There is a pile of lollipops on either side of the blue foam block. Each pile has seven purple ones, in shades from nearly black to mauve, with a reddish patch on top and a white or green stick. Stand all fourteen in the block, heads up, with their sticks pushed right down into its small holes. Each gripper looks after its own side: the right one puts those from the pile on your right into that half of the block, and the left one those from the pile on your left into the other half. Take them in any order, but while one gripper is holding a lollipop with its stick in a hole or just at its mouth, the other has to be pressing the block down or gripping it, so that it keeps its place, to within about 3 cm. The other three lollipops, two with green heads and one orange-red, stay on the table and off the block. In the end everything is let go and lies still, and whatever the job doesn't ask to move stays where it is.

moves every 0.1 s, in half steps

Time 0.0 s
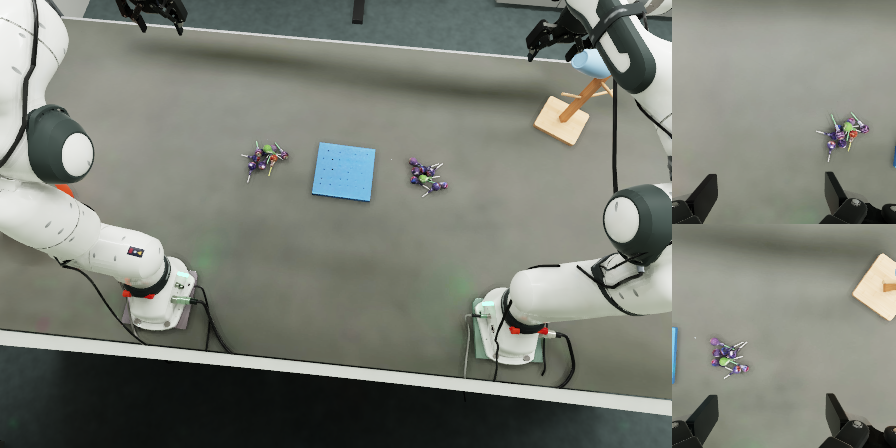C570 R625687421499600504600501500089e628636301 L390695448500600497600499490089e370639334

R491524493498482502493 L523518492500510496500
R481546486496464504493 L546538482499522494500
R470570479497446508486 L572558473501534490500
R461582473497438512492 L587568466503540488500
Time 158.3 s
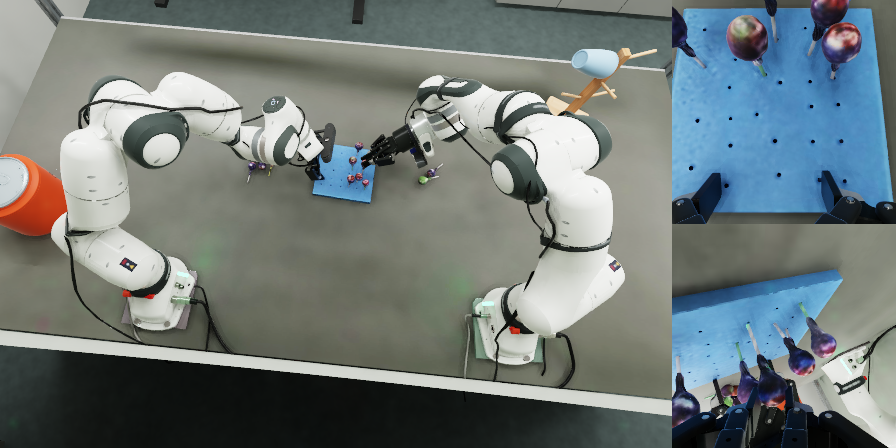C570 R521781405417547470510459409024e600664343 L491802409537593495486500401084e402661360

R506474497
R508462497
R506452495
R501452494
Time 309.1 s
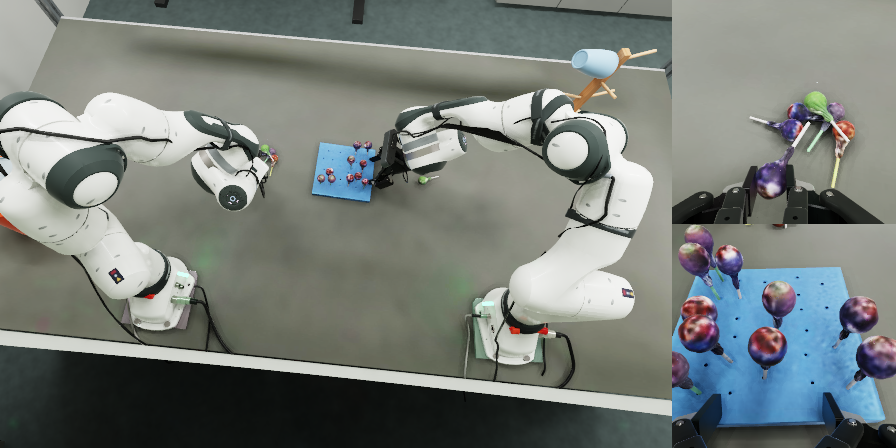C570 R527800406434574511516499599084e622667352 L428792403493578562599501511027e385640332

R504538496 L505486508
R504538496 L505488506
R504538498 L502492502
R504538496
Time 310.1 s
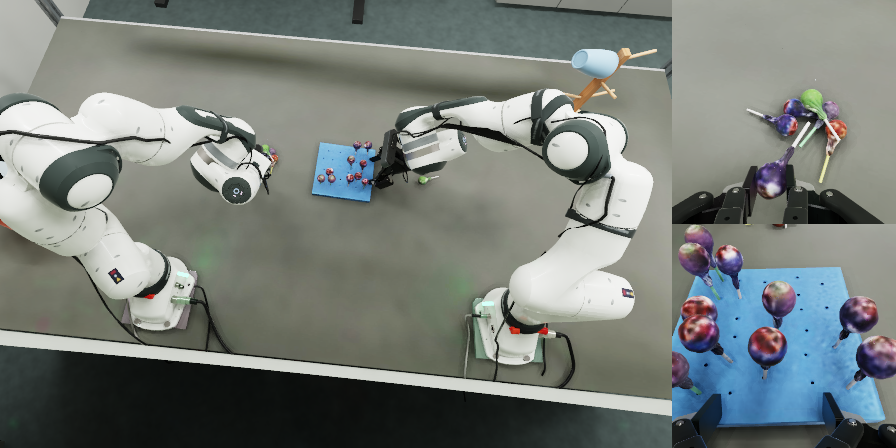C570 R527800406434574511516499599084e622667352 L432790401493583555598496520027e383640331

R504538498 L581462533458470460490
R504538496 L568468536465472465490
R504538496 L559478531467474471490
R504538498 L557484525470476475490
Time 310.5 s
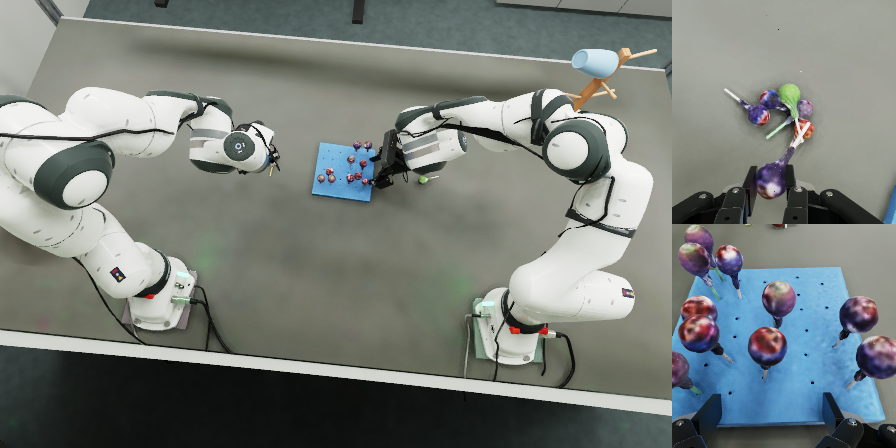C570 R527800406434574511516499599084e622667352 L441784403500594535592486537027e381639331

R504538498 L558486523472478477490
R504538496 L565484524472476479490
R504538496 L567482528470474479490
R504538496 L577478533460464480490
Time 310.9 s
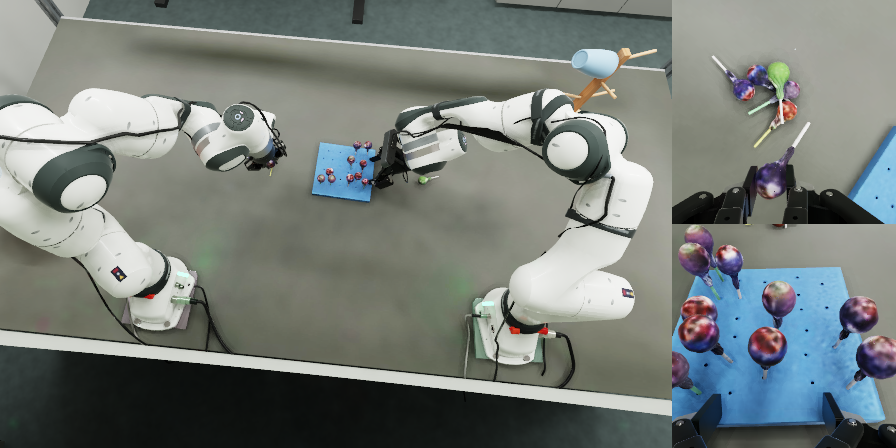C570 R527800406434574511516499599084e622667352 L449781403508598518584483552027e382639330

R504538496 L590476538452458478490
R504538498 L607478546442450477490
R504538496 L619486553435444476490
R504538496 L628500560433442474490
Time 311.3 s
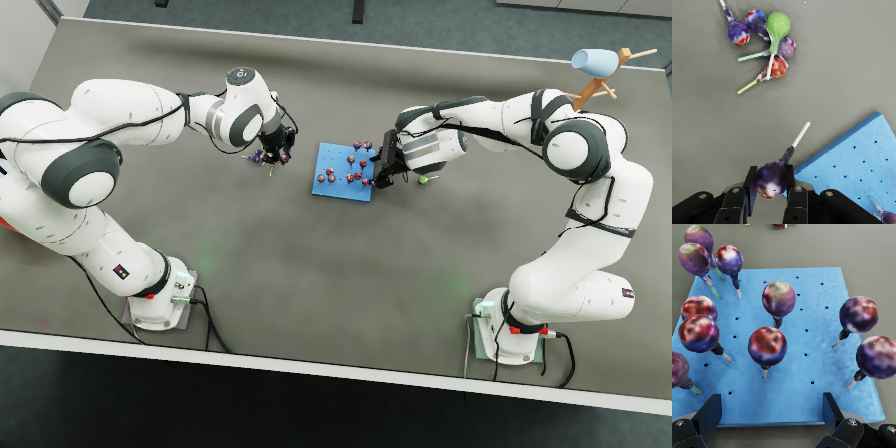C570 R527800406434574511516499599084e622667352 L462772402520598492566492575027e385641334

R504538496 L631514564431440474490
R504538496 L631526566429440474490
R504538498 L629532566428438477490
R504538498 L629532566424438481490
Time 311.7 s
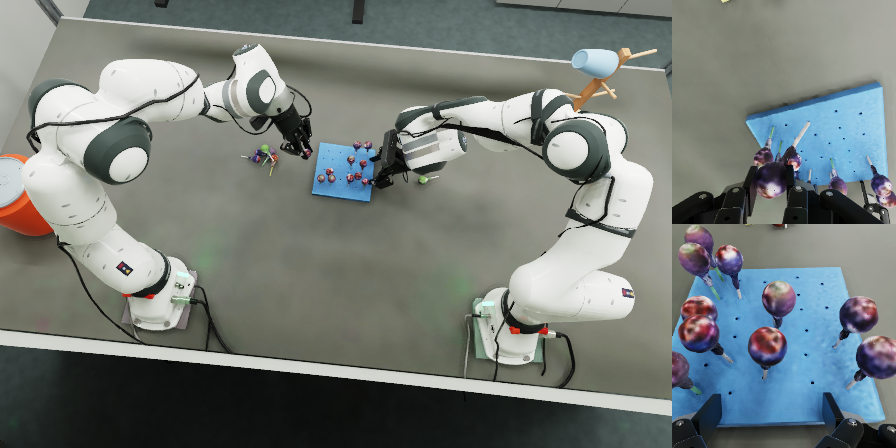C570 R527800406434574511516499599084e622667352 L480770405541585467544514589027e392648347

R504538498 L627532565420440483490
R504538496 L624538561418446488490
R504538496 L620544557421452491490
R504538498 L597562545442464497490
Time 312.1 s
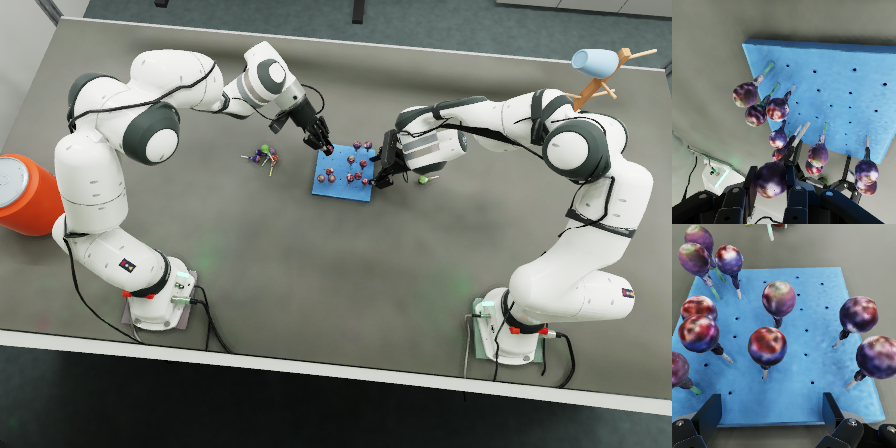C570 R527800406434574511516499599084e622667352 L498770407558564450526544586027e398659361

R504538496 L573578533462476502490
R504538496 L545576528478484504490
R504538496 L526566524484488505490
R504538496 L511550529491488507490
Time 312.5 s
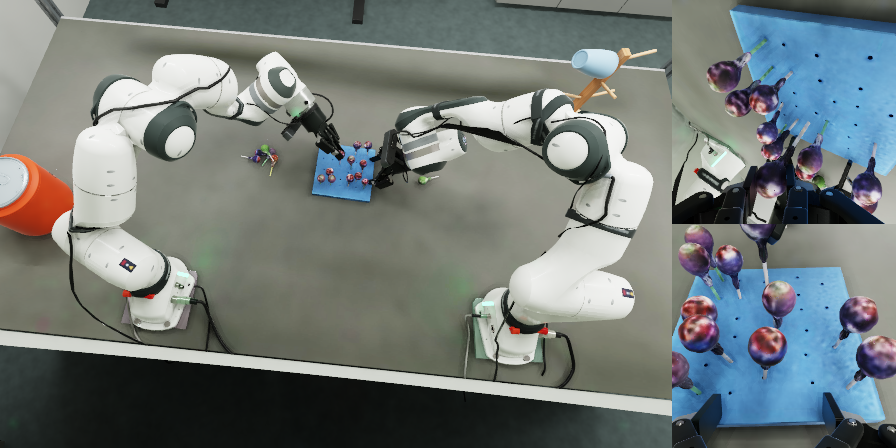C570 R527800406434574511516499599084e622667352 L505776407561557446524552582027e402668367

R504538496 L503540534493490507490
R504538496 L501536534493490509490
R504538496 L501536534495490509490
R504538496 L499538532493490509490
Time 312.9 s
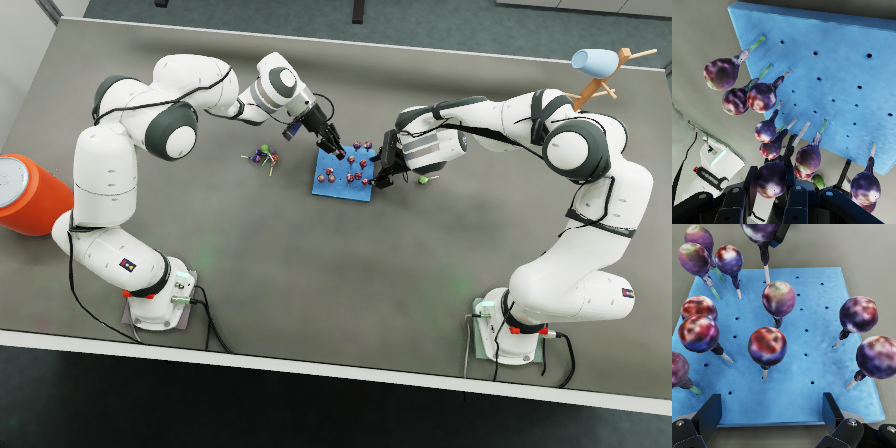C570 R527800406434574511516499599084e622667352 L506776407562557446523553582027e403668367

R504538498 L499540530493490509490
R504538498 L499540530493490509490
R504538498 L499540530495490509490
R504538496 L499540530495490507490
R504538496 L499540530495490507490
R504538496 L499540530495490507490
R504538496 L497540530495490509490
R504538496 L497540530495490509490
R504538496 L499538530495492507490
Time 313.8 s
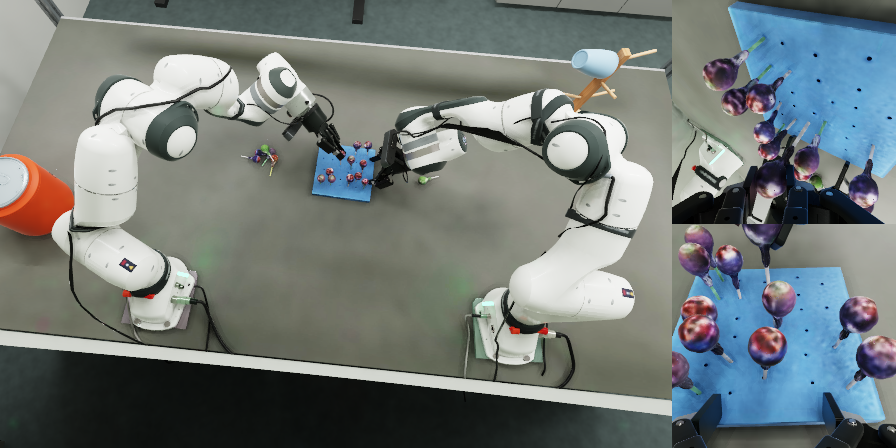C570 R527800406434574511516499599084e622667352 L506776407562557446522554581027e403669368

R504538496 L499536528497492506490
R504538498 L499532528497492506490
R504538496 L498530526497492506490
R504538496 L498530526497492506490
R504538496 L496530526497494506490
R504538496 L496530526497494506490
R504538498 L496530524497494506490
R504538496 L496532524497494506490
R504538496 L496532524497494506490
R504538496 L496532524497494506490
R504538496 L496532524497494506490
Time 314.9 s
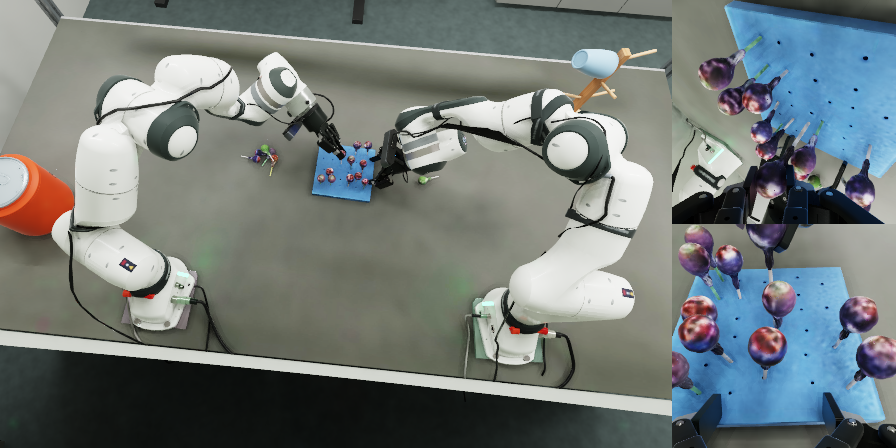C570 R527800406434574511516499599084e622667352 L506777408562557446522554581027e403669368

R504538496 L493530529496494500490
R504538496 L489528533495494494490
R504538496 L490524527495496494490
R504538496 L496516518497498494490
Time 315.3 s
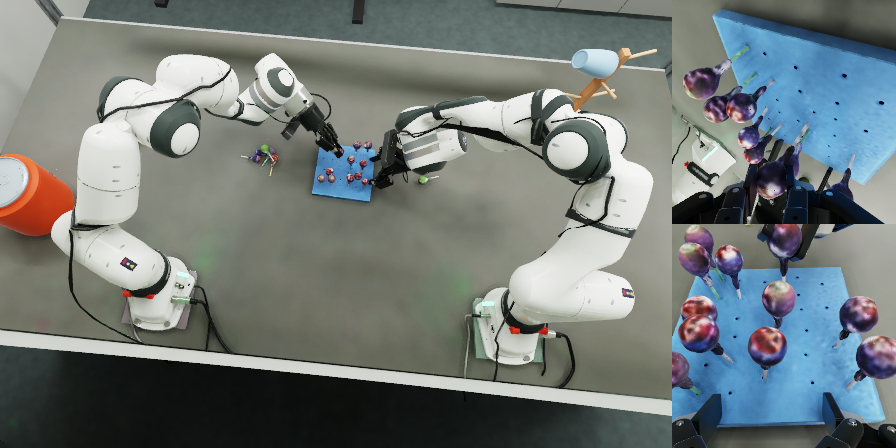C570 R527800406434574511516499599084e622667352 L504780412563556447519556581027e402672371

R504538496 L501508508
R504538496 L504504500
R504538498 L504504498
R504538498 L504504498
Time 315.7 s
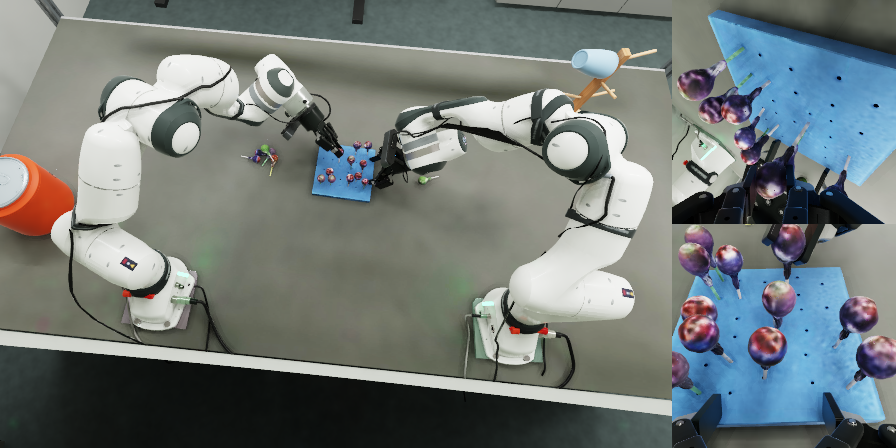C570 R527800406434574511516499599084e622667352 L504781412564556447519556581027e402673371

R504538496 L502506498
R504538496 L502508498
R504538496 L502510498
R504538498 L502510498
R504538496 L502510498
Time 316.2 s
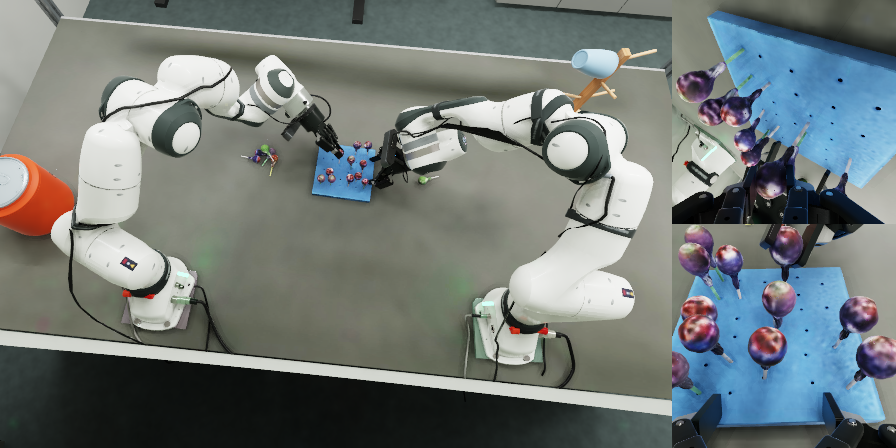C570 R527800406434574511516499599084e622667352 L505782411564555446519556580027e403673372

R504538498 L504510498
R504538496 L504510498
R504538496 L504510498
R504538496 L502510498
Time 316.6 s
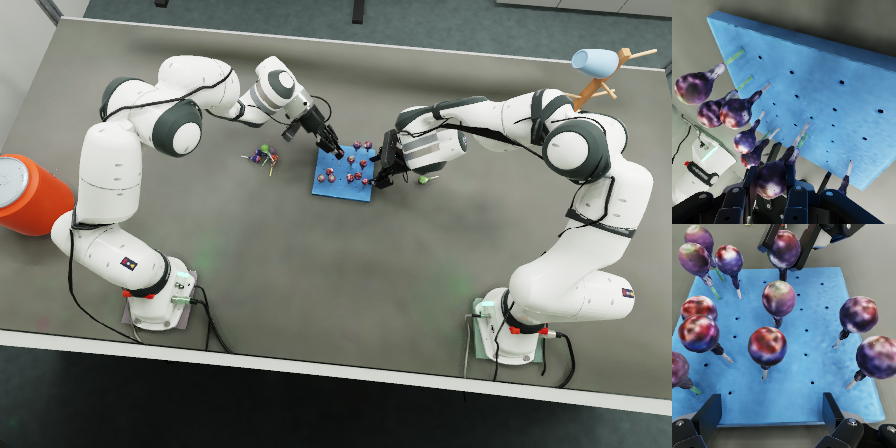C570 R527800406434574511516499599084e622667352 L505782411564555446519557580027e403674372

R504538496 L502512498
R504538496 L502512498
R504538496 L502512500
R504538496 L502512500
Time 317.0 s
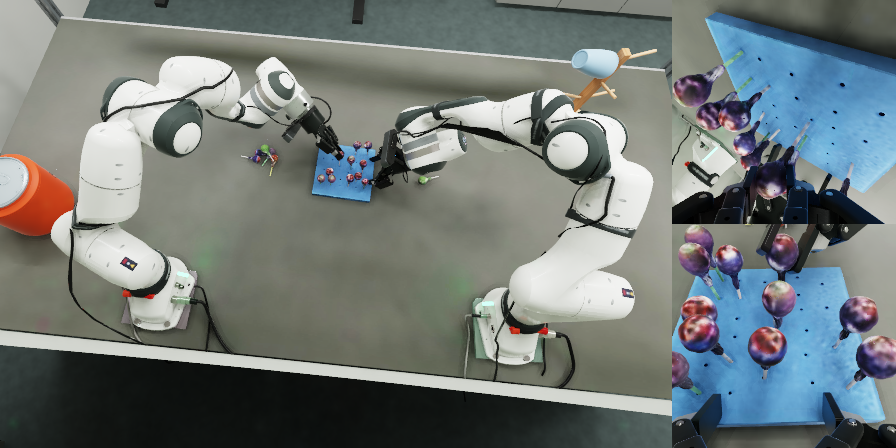C570 R527800406434574511516499599084e622667352 L505783411564555446520557580027e403674372

R504538496 L502512500
R504538496 L502514502
R504538496 L502516502
R504538498 L502516502
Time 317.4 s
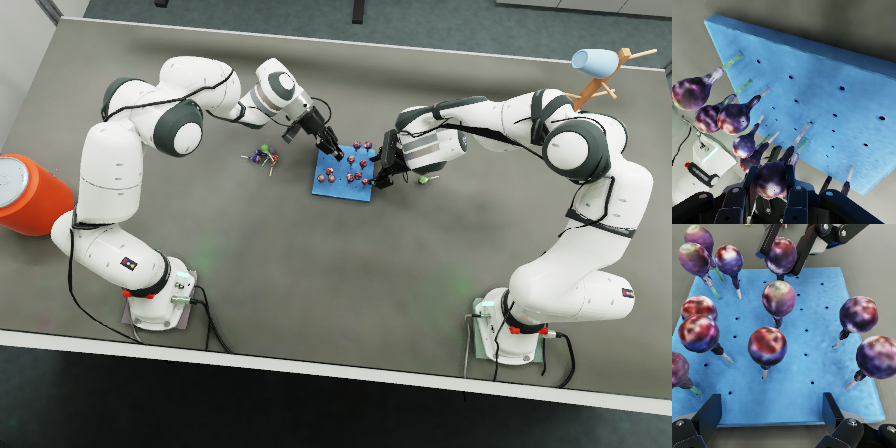C570 R527800406434574511516499599084e622667352 L505784410564555445520557580027e403674372

R504538498 L502512504
R504538496 L504510504
R504538496 L504508504
R504538496 L505508506
R504538496 L504508504
R504538496 L504508504
R504538498 L504508504
R504538498 L504508504
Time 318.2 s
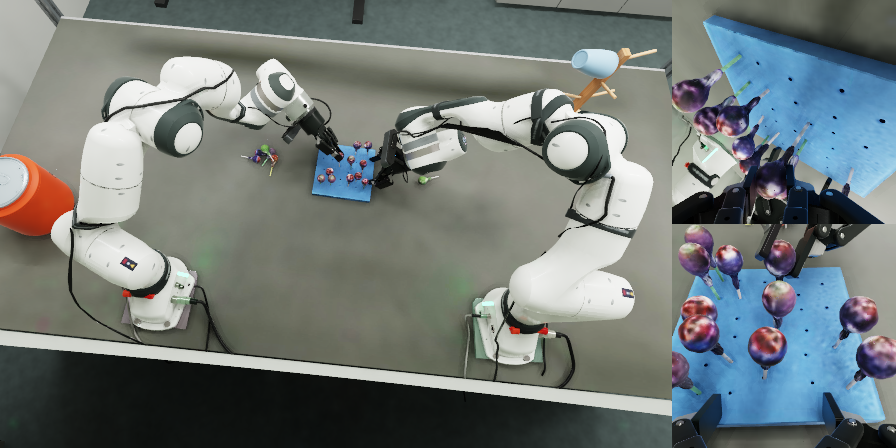C570 R527800406434574511516499599084e622667352 L505784410564554445520557580027e403675372

R504538496 L504508504
R504538496 L502508504
R504538496 L502508504
R504538496 L500508502
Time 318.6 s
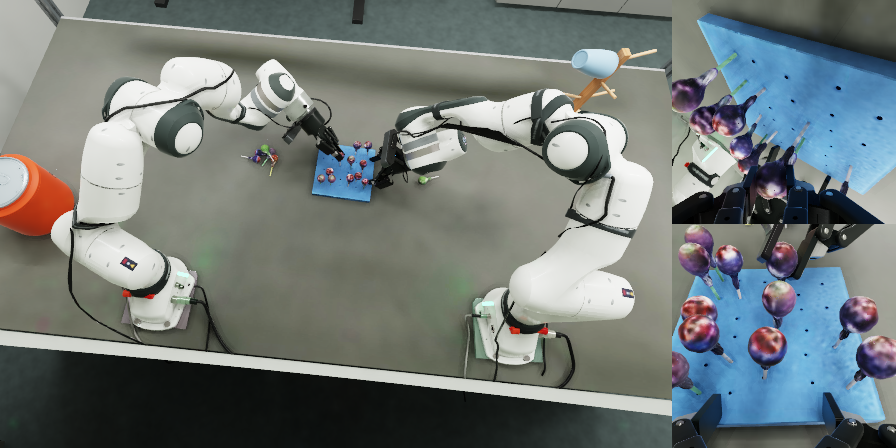C570 R527800406434574511516499599084e622667352 L505785411564554446521556580027e403675372

R504538496 L500508502
R504538496 L498504502
R504538496
R504538496
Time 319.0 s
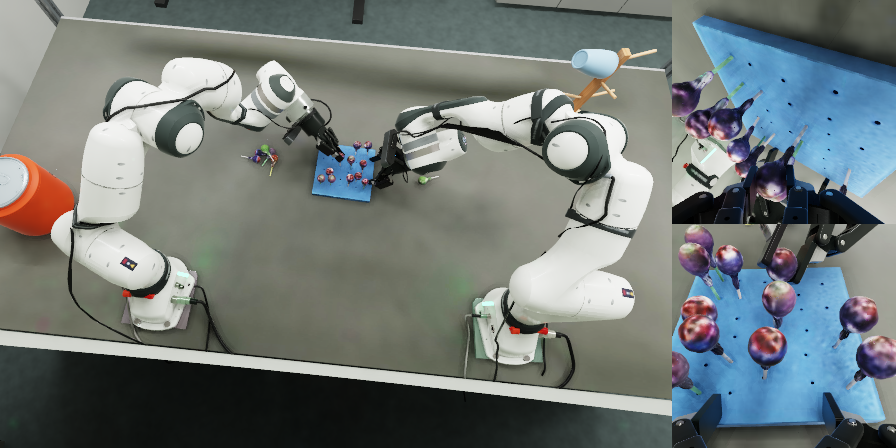C570 R527800406434574511516499599084e622667352 L505786410565554446521555581027e403675373

R504538496
R504538496
R504538496
R504538496
R504538496
R504538496
R504538496
R504538496 L498504500
R504538496 L500510498
R504538496 L500512498
R504538496 L500516498
R504538496 L500520498
R504538496 L500522498
R504538496 L500520498
R504538496 L500516498
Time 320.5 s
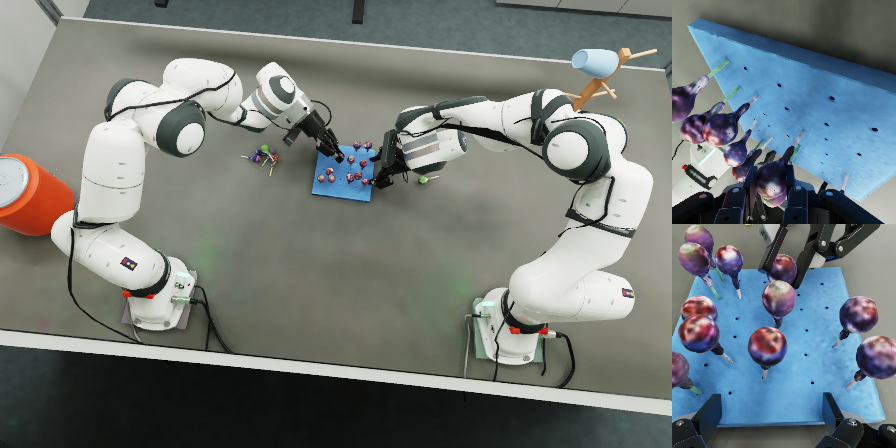C570 R527800406434574511516499599084e622667352 L505787410565554446521555581027e403676373

R504538496 L500512498
R504538496 L500510498
R504538496 L500508498
R504538496 L500508498
R504538496 L500508498
R504538496 L500508498
R504538496 L500504498500500500514
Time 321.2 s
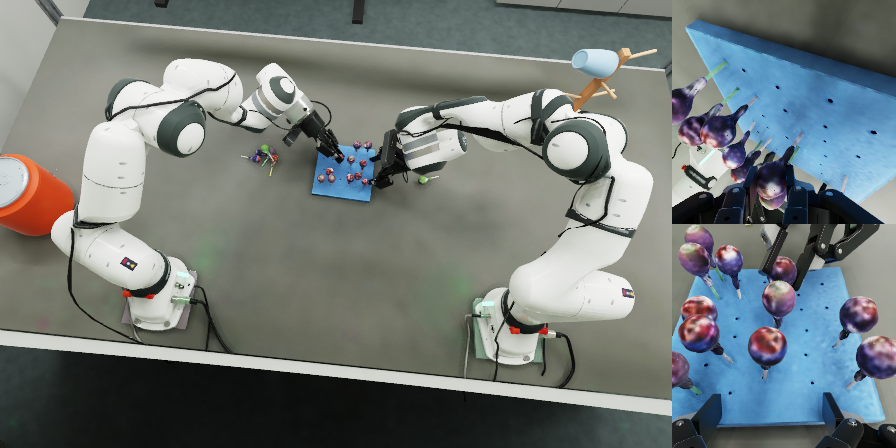C570 R527800406434574511516499599084e622667352 L505788410565554446521555581027e404676373

R504538496 L500502500500500500508
R504538496 L487488509500500500508
R504538496 L476472518
R504538496 L450446529506504501500
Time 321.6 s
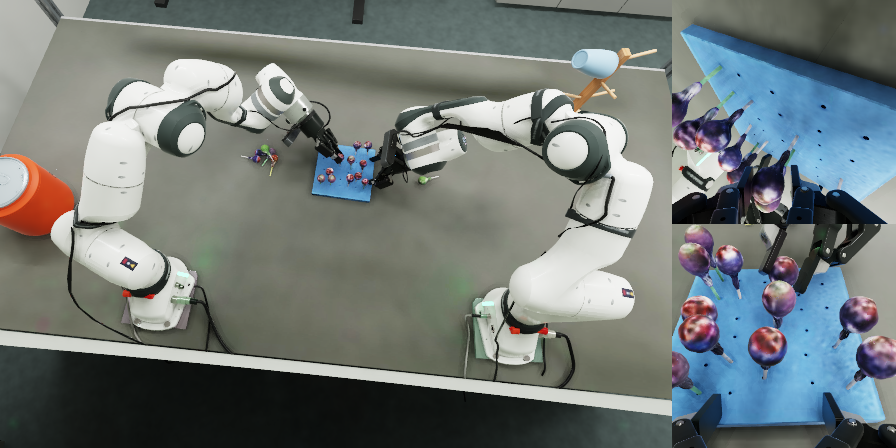C570 R527800406434574511516499599084e622667352 L504789412565555447520555581035e403676373

R504538496 L427428537513508505500
R504538496 L388428527536520517500
R504538496 L359430515555532525500
R504538496 L340438491565542534500
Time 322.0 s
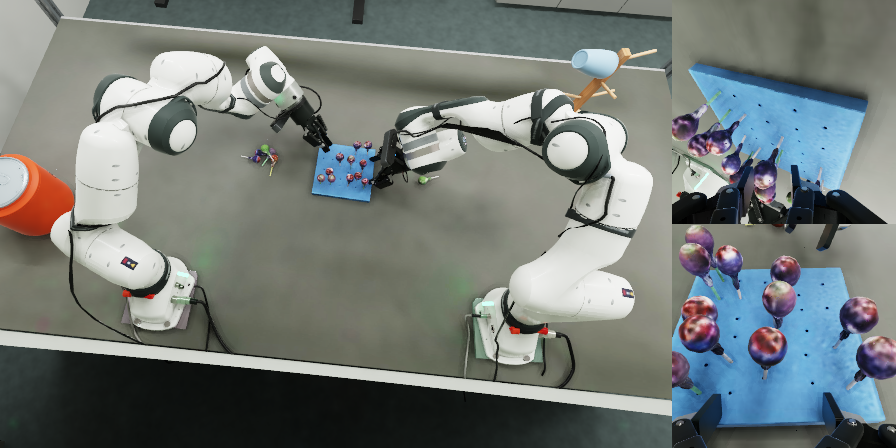C570 R527800406434574511516499599084e622667352 L492784420557567452525541588035e400670370

R504538496 L337446473572546539500
R504538496 L336458461570550544500
R504538496 L333470459568552544500
R504538496 L332486459563556546500
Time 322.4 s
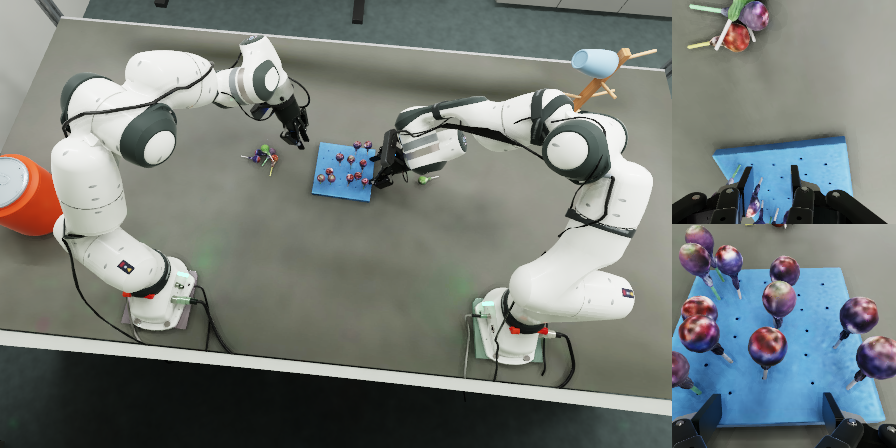C570 R527800406434574511516499599084e622667352 L471781420529591471542515589035e397655356

R504538496 L330498464559558549500
R504538496 L330508466551560551500
R504538496 L334514469547558554500
R504538496 L347518472539552553500
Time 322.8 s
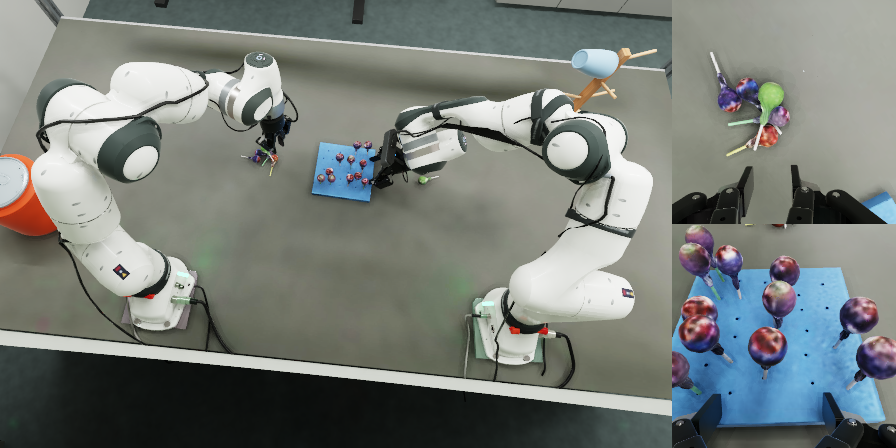C570 R527800406434574511516499599084e622667352 L449785419497600494567507573035e394648346

R504538496 L361520473535546549500
R504538496 L395524476523530534500
R504538496 L424530479514516521500
R504538496 L450516485509504511500
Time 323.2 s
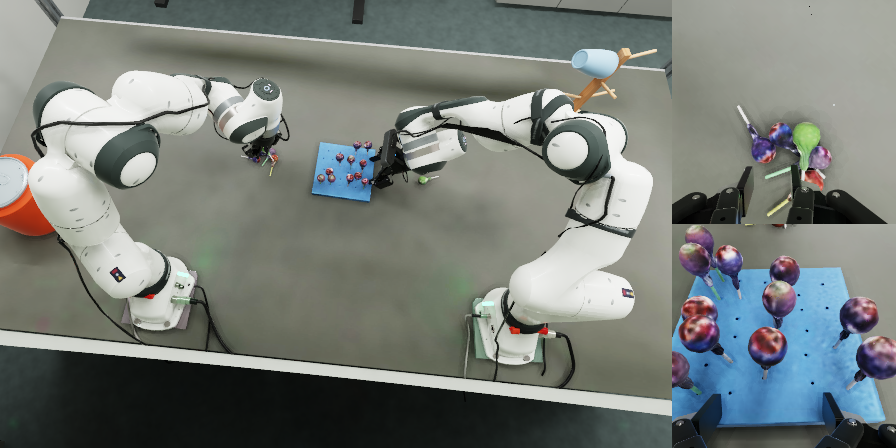C570 R527800406434574511516499599084e622667352 L436792417480598507578512561035e395647344

R504538496 L463502491507498507500
R504538496 L473494494505496506500
R504538496 L480490496504496504500
R504538496 L480490496504496504500
R504538496 L479490494504496504500
R504538496 L479490494504496504500
R504538496 L479490494504496504500
R504538496 L479490494504496504500
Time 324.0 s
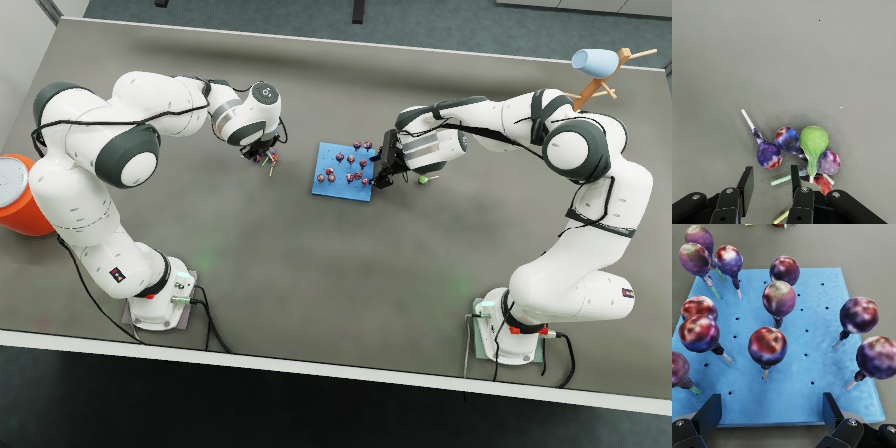C570 R527800406434574511516499599084e622667352 L435793417479597508579512560035e395647344

R504538496 L479490494504496504500
R504538496 L483490494502496502500
R504538496 L489490493
R504538496 L493488493
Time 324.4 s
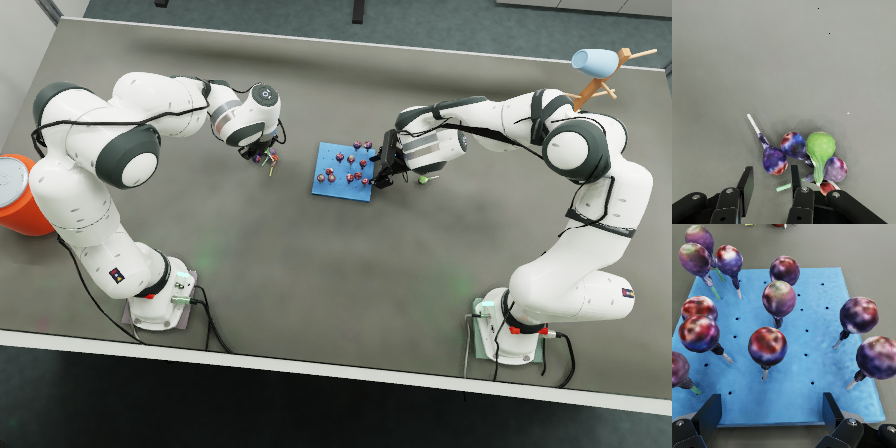C570 R527800406434574511516499599084e622667352 L433793417477597508578513561035e395647343

R504538496 L495488494
R504538496 L495486494
R504538496 L495486494
R504538496 L495486494
R504538496 L495488494
R504538496 L495488494
R504538496 L497488494
R504538496 L497490494
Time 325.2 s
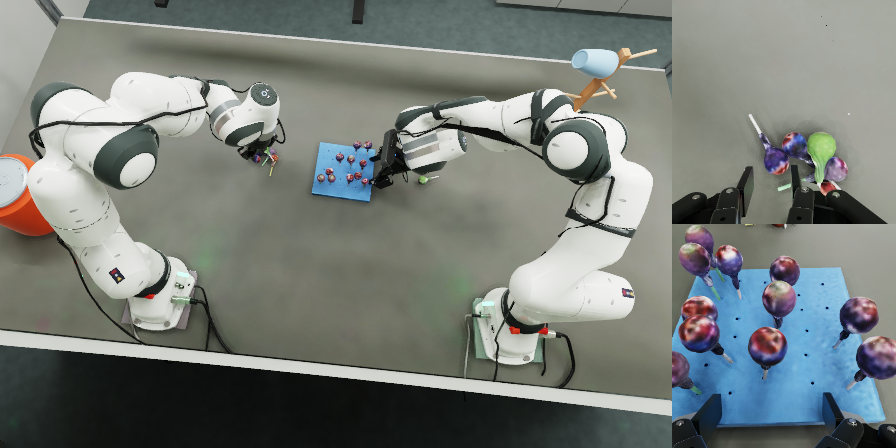C570 R527800406434574511516499599084e622667352 L433792417478597509578512561035e394647343

R504538496 L497492494
R504538496 L497494494
R504538496 L498494496
R504538496 L498492496
R504538496 L498492496
R504538496 L498494498
R504538496 L498494498
R504538496 L498494498
R504538496 L498494498
R504538496 L496508500502496500500
R504538496 L494524501
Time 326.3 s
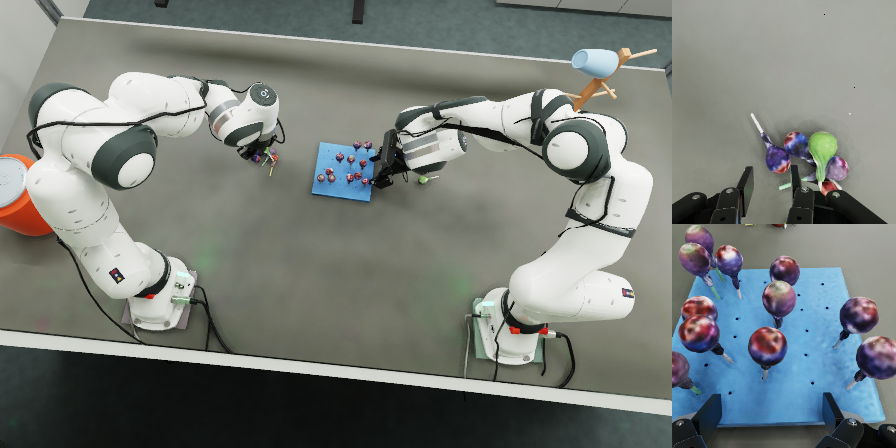C570 R527800406434574511516499599084e622667352 L432792416478597509577512562035e394646343

R504538496 L492538503
R504538496 L494546505500496500500
R504538496 L497542506
R504538496 L499544510
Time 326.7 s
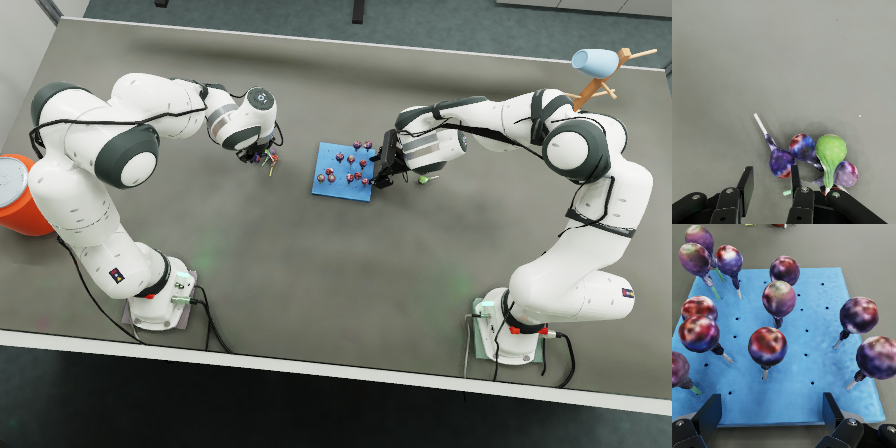C570 R527800406434574511516499599084e622667352 L431795416478597509576511564035e395647343

R504538496 L501542510
R504538496 L501538512
R504538496 L501538512
R504538496 L501538512
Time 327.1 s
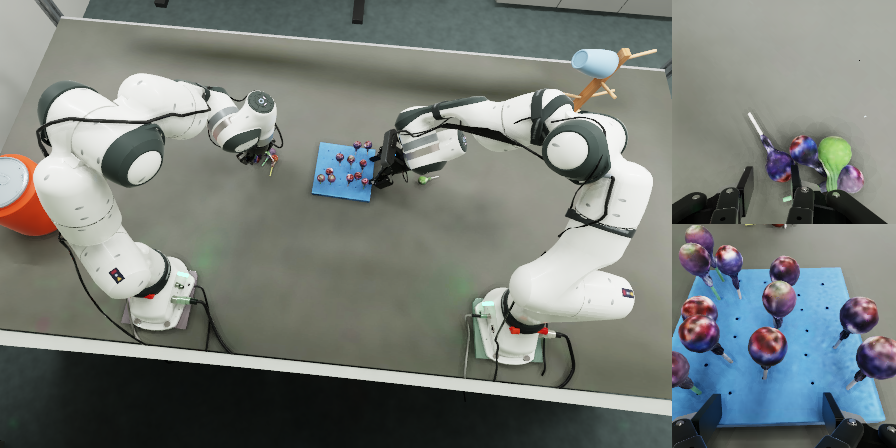C570 R527800406434574511516499599084e622667352 L431798416478597509576511564035e396648345

R504538496 L501534512
R504538496 L501532512
R504538496 L501532512
R504538496 L501528514
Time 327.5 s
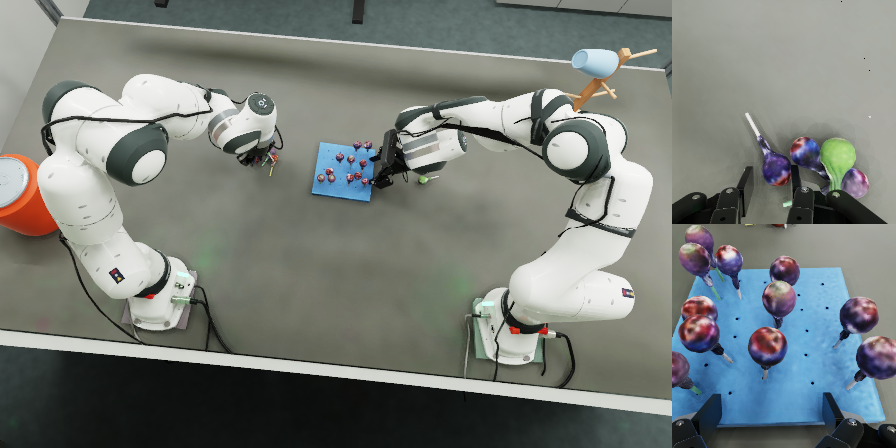C570 R527800406434574511516499599084e622667352 L430800416478597509576511564035e397649346

R504538496 L501524514
R504538496 L503522514
R504538496 L503520514
R504538496 L503518514
R504538496 L503518514
R504538496 L503518514
R504538496 L503518514
R504538496 L503518512
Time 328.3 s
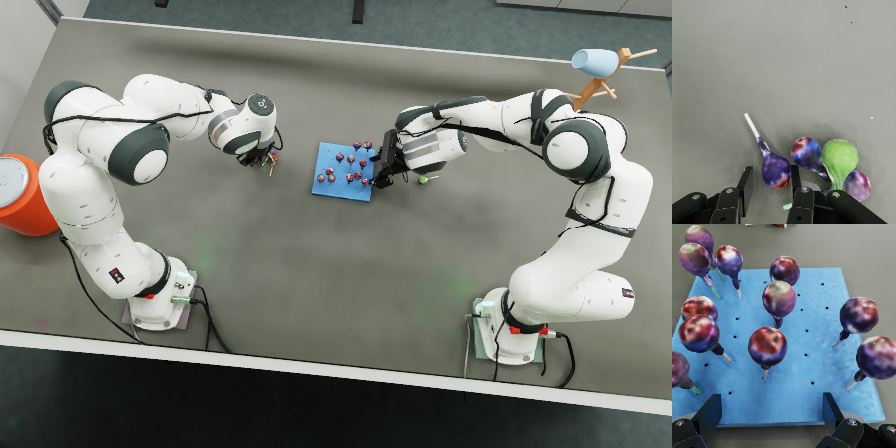C570 R527800406434574511516499599084e622667352 L430801416478597509576511564035e398650346

R504538496 L503518512
R504538496 L505514512
R504538496 L505510512
R504538496 L505506512
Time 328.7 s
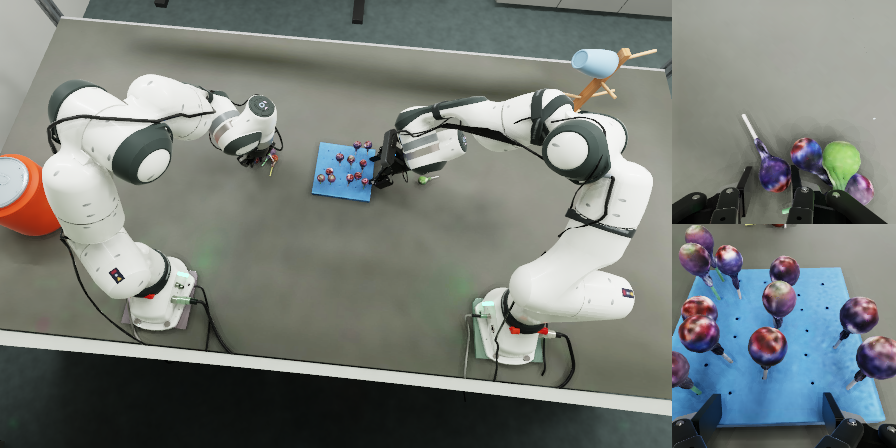C570 R527800406434574511516499599084e622667352 L430803416478597509576512564035e398650347

R504538496 L505504512
R504538496 L505506510
R504538496 L503506510
R504538496 L503506508
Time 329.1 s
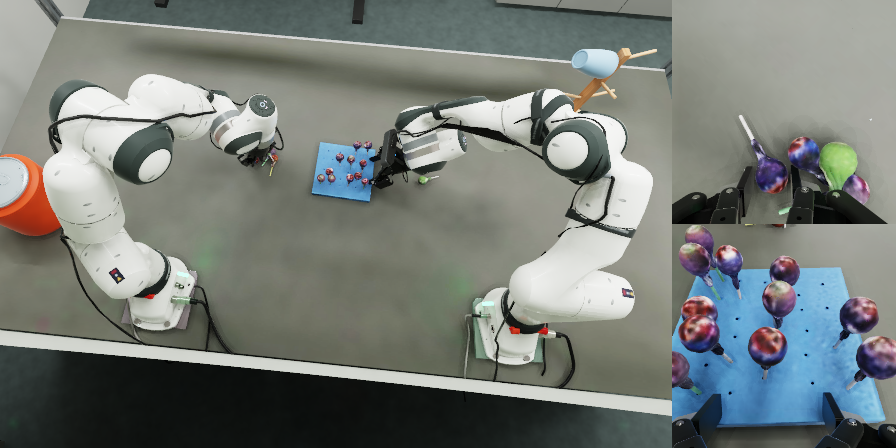C570 R527800406434574511516499599084e622667352 L430803416478597509576511564035e399651347

R504538496 L501504506
R504538496 L501504506
R504538496 L500504504
R504538496 L500504504498500502465
R504538496 L500504504498500502465
